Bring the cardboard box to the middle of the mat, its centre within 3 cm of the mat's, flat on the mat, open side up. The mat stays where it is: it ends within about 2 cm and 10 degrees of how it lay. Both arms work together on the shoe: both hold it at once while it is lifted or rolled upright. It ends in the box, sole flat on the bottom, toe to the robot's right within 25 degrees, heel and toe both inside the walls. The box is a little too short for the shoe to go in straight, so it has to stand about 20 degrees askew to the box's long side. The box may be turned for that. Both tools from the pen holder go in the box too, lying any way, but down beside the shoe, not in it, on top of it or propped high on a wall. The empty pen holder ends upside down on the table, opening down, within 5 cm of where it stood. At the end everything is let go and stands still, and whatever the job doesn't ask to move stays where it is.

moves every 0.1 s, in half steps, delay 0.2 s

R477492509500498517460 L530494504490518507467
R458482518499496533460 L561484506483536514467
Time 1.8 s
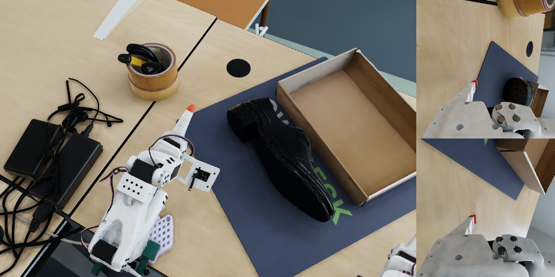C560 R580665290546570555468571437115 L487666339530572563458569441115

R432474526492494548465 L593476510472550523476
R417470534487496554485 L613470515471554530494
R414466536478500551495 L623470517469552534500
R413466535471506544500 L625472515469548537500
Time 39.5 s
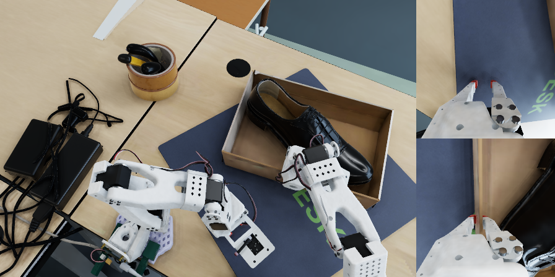C560 R536669326497597523469521407006 L511675302525597499424519438021

R468482450510484507495 L483518497502504513500
R468486455511486508495 L483516497502504513500
R471488464513488510495 L483516497502502513500
R478492476511492508495 L483516497502502513500
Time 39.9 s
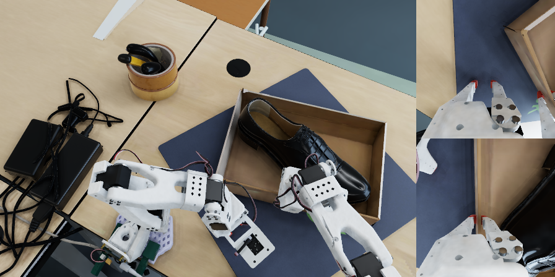C560 R533669315496598518476517404005 L511674302525597499424519438021

R483496486510492507495 L483516497502504513500
R487494496509494506495 L483516497500504511500
R487492499507496504495 L483516497500502511500
R487492502506494503495 L483516497502502513500
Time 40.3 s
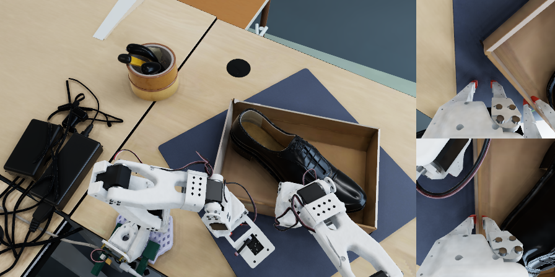C560 R531669310492597522479520404005 L511674302525597499424519438021

R487492502506494503495 L483518497502504513500
R489494500506496503495 L483516497502504513500
R489494500506496503495 L483516497502502513500
R489494500506494503495 L483516497502502513500
R489494500506494503495 L483516497502504513500
R489492500506496503495 L483516497500504511500
R489492503506496503495 L483516497502502513500
R489492500506494503495 L482518496502502513500
R489494500506494503495 L483516497502504513500
R489494500506494503495 L483516497502504513500
R490496504506496503495 L484516502502500513500
R493496510506498503495 L487516504500496511500
R497498517506500503495 L489516511500492511500
R500500523507502501495 L493518518502488513500
R506500531506504500495 L495518526500482514500
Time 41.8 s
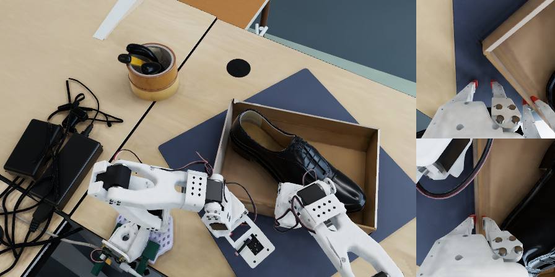C560 R530669310492597522478520404005 L511674302525597499424519438021

R509498537506506500495 L495518531500478514500
R515500537504508499494 L495516531499478513500
R519500535503506497494 L495518528499480513500
R520500534503506497494 L495516528499482513500
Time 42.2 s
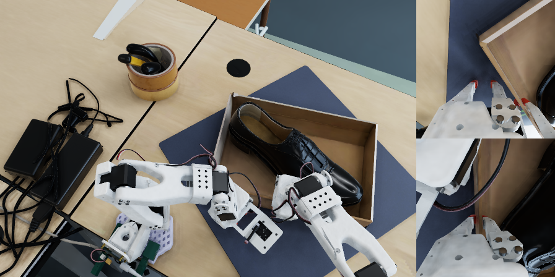C560 R530669315492597524476521405006 L514674308525597502433520429021

R522498532504506499494 L496516527497482514500
R520498528504506499494 L493518521497486514500
R516500524501506499494 L492516517497490511500
R511500514 L489516509497492511500
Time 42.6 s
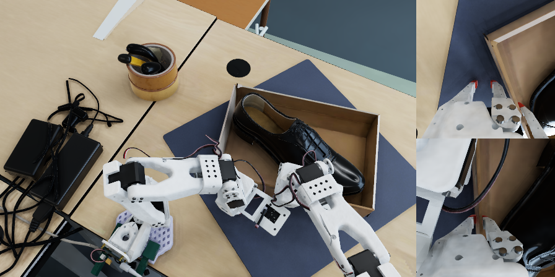C560 R532669320494597525474522406006 L516674313524597506442519421021

R509500508 L486516503497496511500
R509498506 L486516500497498511500
R509500506 L486518500496498513500
R509500506 L486516500497498511500
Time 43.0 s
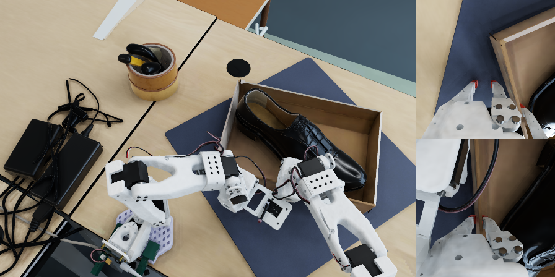C560 R533669322494597525472522407006 L516674315524597506444519420021

R509500506 L486516500497498511500
R507500504 L486516500497498511500
R507500504 L486518500496498513500
R509498506 L486516500497498511500
R509500506 L486516500497498511500
R507500504 L486516500497498511500
R507500504 L486516500497498511500
R509500506 L486518500496498513500
R511500508 L490516502499502513500
R516500510503504500494 L493516504499504513500
R520502511501506499494 L497514509499508513500
R526502514500508497494 L499514510502512513500
R526502514500508497494 L497514509500512511500
R526502511500506497494 L497514506500510511500
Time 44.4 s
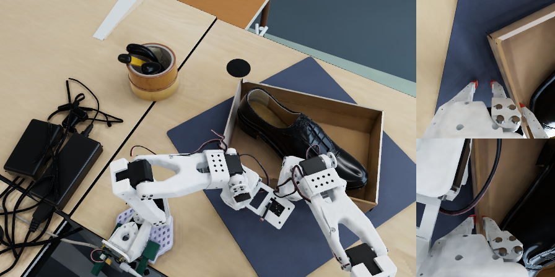C560 R534669323495597525471523407006 L518674316523597507441520422020

R523502508 L493514502497506511500
R518502507 L489514497497502511500
R517502505 L489514497497502509500
R517502505 L490514496497502509500
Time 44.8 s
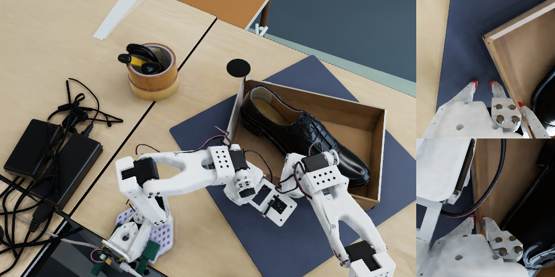C560 R535669324496597525470523407006 L519674318523597507437520425020

R517502505 L487514496497502511500
R517502505 L487514496497502511500
R516502504 L489514497499502510500
R516502504 L490514496497502509500
R514500505 L489514497499502510500
R514500505 L487514496497502511500
R516502504 L487514496497502511500
R514502505 L489514497499502510500
R514500505 L490514496497502509500
R513502504 L487514496497500511500
R513502504 L487514496497502511500
R516502504 L490514496497502509500
R516502504500506500524 L490514496497502509500
R514502505500504500524 L489514497499502510500
R511500506500504500519 L489514497497500511500
R506500503500502500505 L487514496497500511500
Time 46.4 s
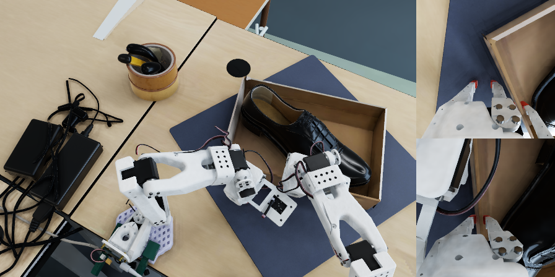C560 R536669324496597525469523408017 L519674318523597507437520425020

R506502503 L489514497499502510500
R506500503 L490514496497502509500
R506500503 L487514496499502510500
R504492499 L487502493499502510500
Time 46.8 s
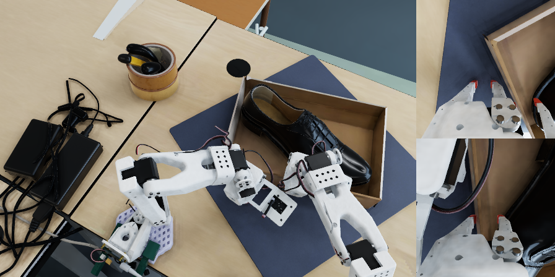C560 R537670324496597525469522408029 L519674318523597507437520425020

R504484493 L486490492497502509500
R504462490503498500500 L480466492500504503500
R501442487 L481442490501506493500
R514438469510496501500 L465428499508504483500
R532446447513494498500 L444426506511500480500
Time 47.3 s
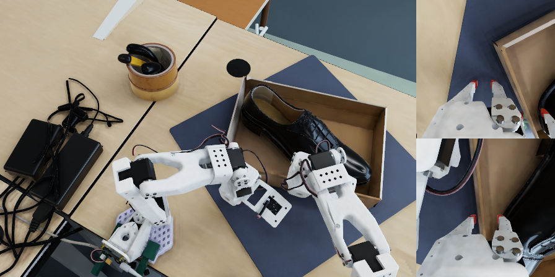C560 R538666323497597523468521408029 L515672317516599505436515425020

R554466430518496496500 L425442531518488479500
R570482423523498491500 L417460551527478481500
R580490430524504487500 L417476570537468485500
R583490441527512481500 L420486584547460489500
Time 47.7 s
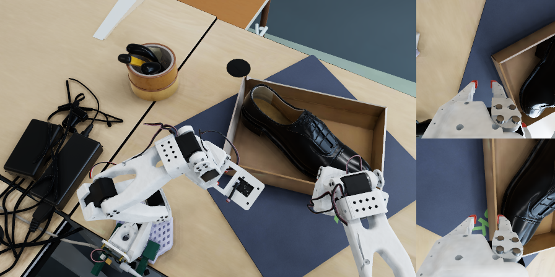C560 R547657311499595531470530409029 L502659322529594517444531423020

R583492447527520478500 L422490589551462502500
R584492448525526471500 L421488590552468512500
R569494458518524473500 L421488587548478525500
R555496467514522477500 L422490586544484532500
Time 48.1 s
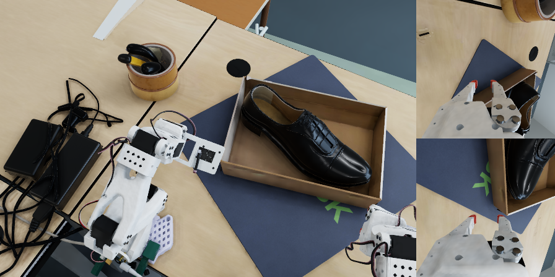C560 R565656298517588545464548420029 L485656340520581554466558426020

R528496485508510486500 L428492586537492536500
R504496499503500494500 L432494584530496541500
R499496501 L442494583522500535500
L453494580515502528500
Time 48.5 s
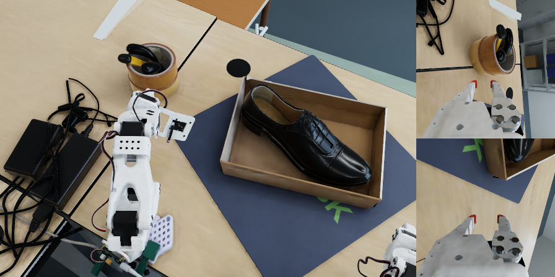C560 R574655293533582548460558429029 L468653360496559580457571445020

L470490565512502520500
L479492550506502514500
L490492527504502510500
L499494510
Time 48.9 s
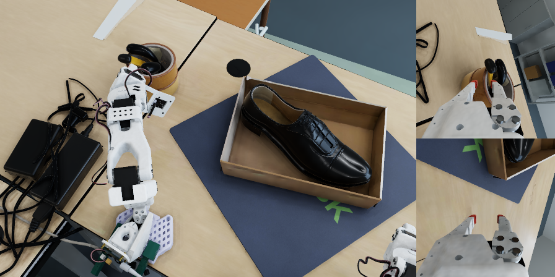C560 R574655293533582548460558429029 L459653375485550585445567451020

L504494501
L504496501
L503496503
L503496503
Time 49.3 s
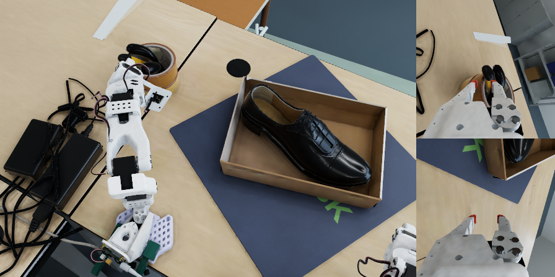C560 R574655293533581548461558429029 L458652377484549586443567451020

L504494501
L504494501
L504496501
L504496501
L504494501
L504494501
L504496501
L502500510501502501519
L500504517501502501519
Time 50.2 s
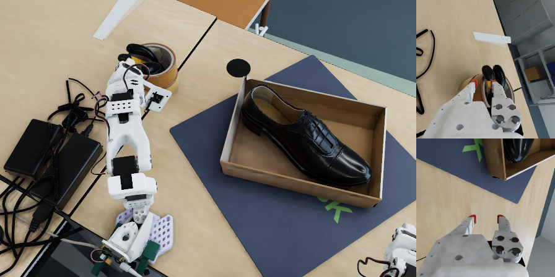C560 R574655293533581549461558429029 L458652377484549586443567451020

L499508524501502501513
L499510530
L499510527
L500506523
